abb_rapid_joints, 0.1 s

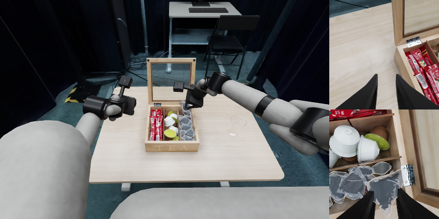R joints -36 19 -42 -78 -16 35 -56, 610 -46 117, 20 36 -91, 97 -19 14, 25. L joints 4 32 -2 -123 25 56 -8, 577 201 164, 72 -26 -64, -33 -94 0, 23. Torso joints 584. Base. Camera 64 62 653, 70 0 -72, -1 -100 0
T_ROB_R: MoveAbsJ [-36.2,19.1,-42.0,-78.2,-15.6,34.8,-55.8], vmax, fine, tool0;
T_ROB_R: g_MoveTo 25.2;
T_ROB_L: MoveAbsJ [3.5,31.7,-1.5,-123.5,24.7,55.8,-7.8], vmax, fine, tool0;
T_ROB_L: g_MoveTo 23.1;
Set_torso [583.6];
Set_base [0.0,0.0,0.0];

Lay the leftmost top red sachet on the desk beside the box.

T_ROB_R: MoveAbsJ [-37.1,23.8,-42.1,-84.4,-12.6,36.3,-56.4], vmax, fine, tool0;
T_ROB_R: g_MoveTo 22.6;
T_ROB_L: g_MoveTo 22.5;
